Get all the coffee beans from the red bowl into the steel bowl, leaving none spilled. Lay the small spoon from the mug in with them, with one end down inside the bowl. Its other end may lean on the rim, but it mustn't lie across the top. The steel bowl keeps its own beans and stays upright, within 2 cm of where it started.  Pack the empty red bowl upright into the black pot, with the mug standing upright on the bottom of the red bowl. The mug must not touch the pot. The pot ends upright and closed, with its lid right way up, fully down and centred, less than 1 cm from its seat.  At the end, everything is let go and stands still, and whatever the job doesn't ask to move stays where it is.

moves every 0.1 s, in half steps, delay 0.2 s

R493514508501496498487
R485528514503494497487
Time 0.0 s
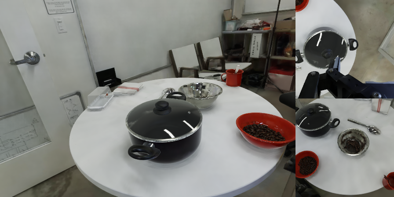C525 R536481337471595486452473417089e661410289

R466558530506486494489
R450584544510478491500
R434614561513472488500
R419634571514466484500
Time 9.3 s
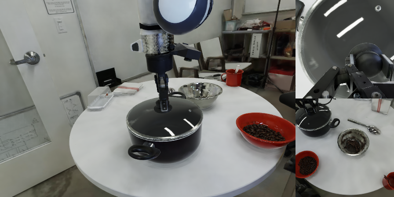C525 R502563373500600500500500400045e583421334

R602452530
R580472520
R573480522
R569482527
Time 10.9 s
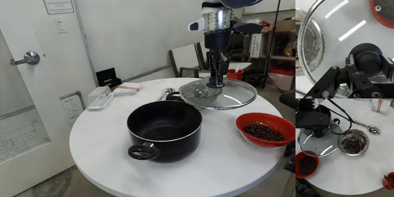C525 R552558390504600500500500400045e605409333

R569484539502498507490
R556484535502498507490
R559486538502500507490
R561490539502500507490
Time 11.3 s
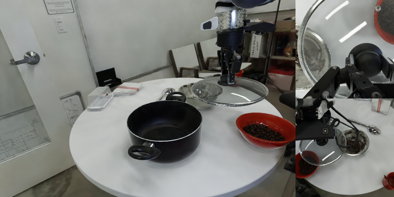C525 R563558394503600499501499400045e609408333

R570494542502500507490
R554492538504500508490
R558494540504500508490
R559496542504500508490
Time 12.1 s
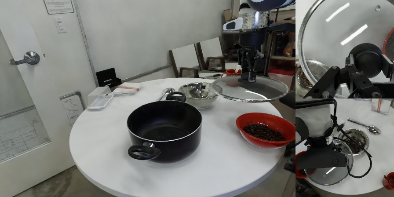C525 R585562402503600498500498400045e614408336

R569520550504498506490
R557516548
R550536545
R540552544
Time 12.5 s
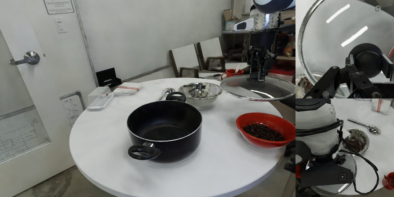C525 R595564405501600498501498400045e615409339

R537570545
R526560541
R511568540
R499570540
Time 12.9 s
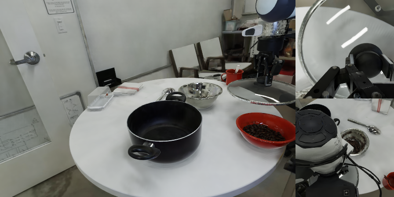C525 R602572406501600499501499400045e615413346

R493570538
R491562537
R494554536
R494546534
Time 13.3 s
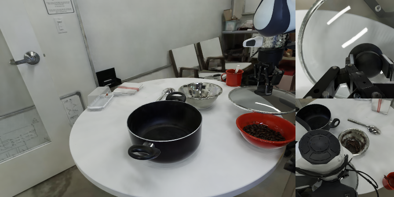C525 R603581407501600499501499400045e613418354

R495540532
R496532528
R496528528
R496526528
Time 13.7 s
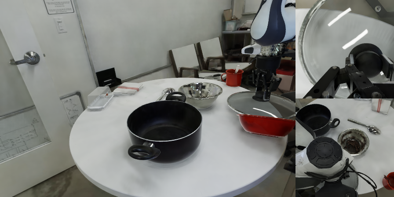C525 R603587408500600499501499400045e612423360

R496524528
R496524528
R497524527
R497518527
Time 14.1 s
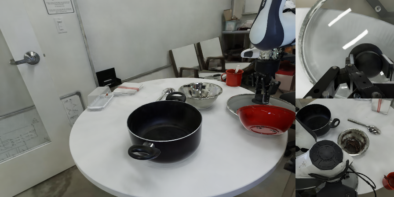C525 R603590408500600499501499400045e612425362

R497512527
R498508525
R498506525
R498506523
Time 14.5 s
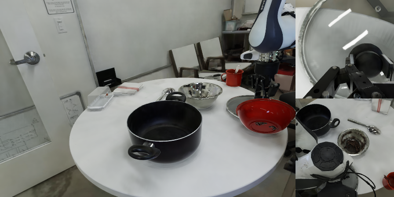C525 R602591408500600499501499400045e611427364

R499506521
R499506515
R499504508
hold
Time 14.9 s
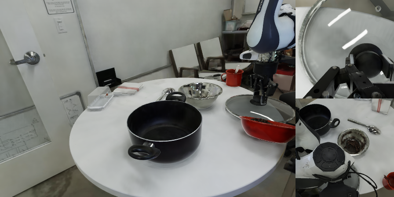C525 R602592411500600500501500400045e611427364

hold
hold
R501500496498500499517
R501500496498500499517
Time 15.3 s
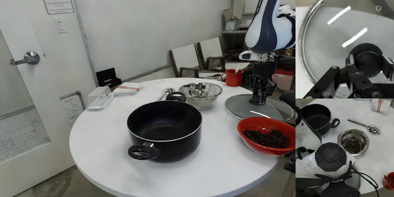C525 R602592412500600501501501400045e611428365

R501500496498500499517
R501500496498500499511
R501500496
R501500496
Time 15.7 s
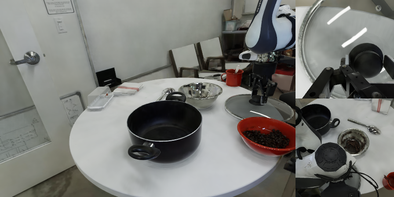C525 R602592412500600501501501400062e611428365

R501500496
hold
hold
hold
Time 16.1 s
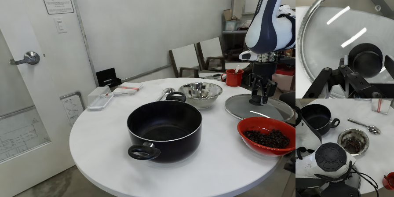C525 R602592411500600500501500400062e611428365

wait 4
R500480500
R498460499
R478424484496494499500
R461392467492486497500
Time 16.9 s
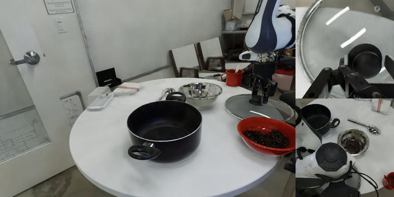C525 R602592411500600499502499400062e610426363

R420400431484470497500
R389418399477458494500
R372446378474450491500
R369468373472446490500
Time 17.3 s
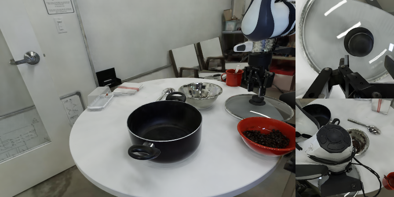C525 R592580406502600492515492401062e607420354

R380480385474450489500
R392486404476454489500
R421490436482466491500
R443494458487474493500
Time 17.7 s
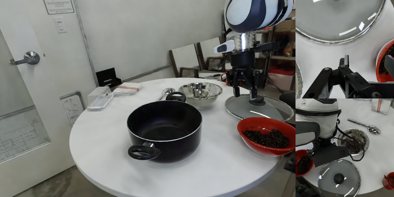C525 R571575387510597478541476412062e602416346

R472500484493486495500
R491506497497492497500
R501510504
R502510505
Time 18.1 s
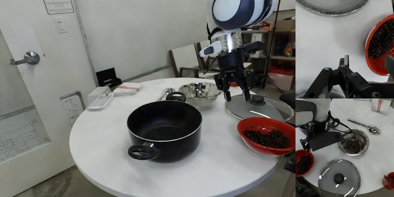C525 R564573381514595474548470418062e599416344

R502510505
R502510505
R501508504
R501506504
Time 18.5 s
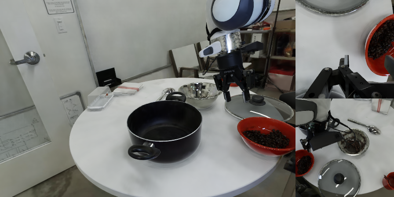C525 R564574381515595474549470418062e599417344

R499504502
hold
hold
hold
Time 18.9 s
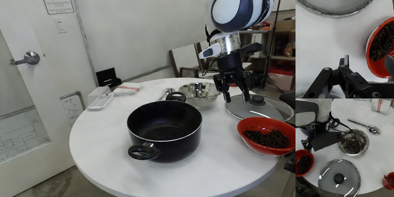C525 R564575381516595474550469419062e599417345

hold
hold
hold
hold
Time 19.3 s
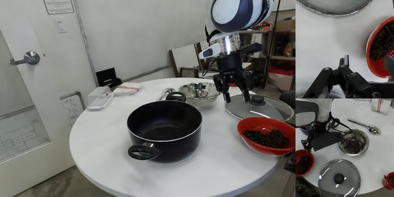C525 R564575381516595474550469419062e599417346

R503502484
R508504467
R512530453
R516548448
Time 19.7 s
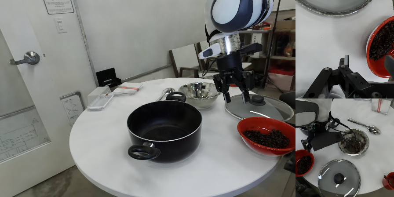C525 R564575380516595473549469419062e599418346

R517546459
R513552469
R510550478
R508548484
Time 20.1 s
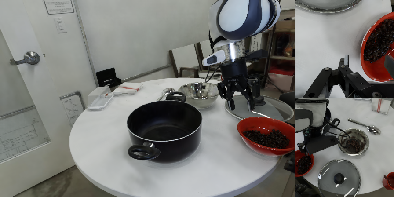C525 R566581374516595473550469419062e597419347

R507544486
R505532487
R504526489
R501522490
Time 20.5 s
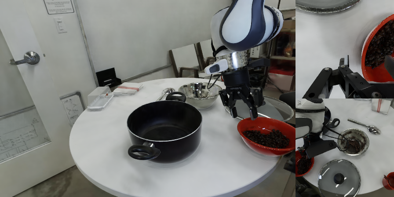C525 R568587373516595473550469419062e595422350

R503522492
R503522492
R503524491
R503522492
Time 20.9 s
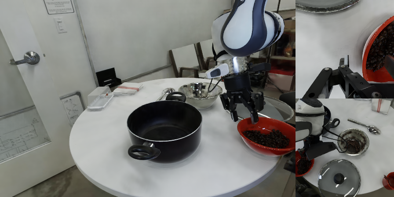C525 R568590372516595473550469419062e593424351

R502518494
R501512496
R499506497
R499504497
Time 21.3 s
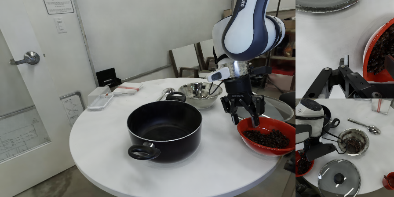C525 R568592371516595473550469419062e592426353

hold
R499504497
R499502496
R501502496
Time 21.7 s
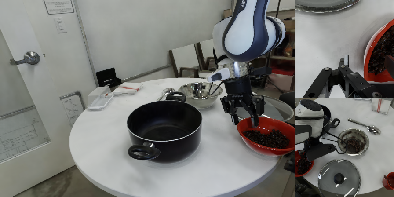C525 R568592371516595474550469419062e592426353

hold
hold
R504498501
R504498501
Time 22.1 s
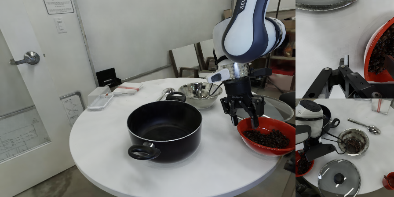C525 R568593370515595474549470418062e592426353

R503498503
R503498503
hold
hold
hold
